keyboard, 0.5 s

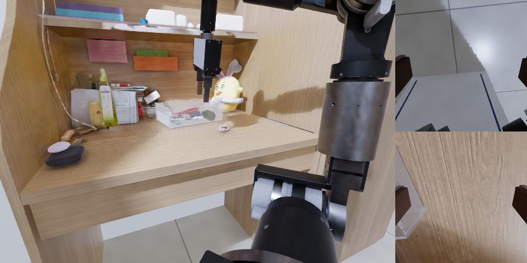R 16 72 625, -6 98 16, 24 17 -96, 73. L -355 315 -153, -3 100 -5, 28 -4 -96, 74. Base. Head -62 17. Camera 215, 0 31 95, 100 1 0

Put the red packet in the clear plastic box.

esc
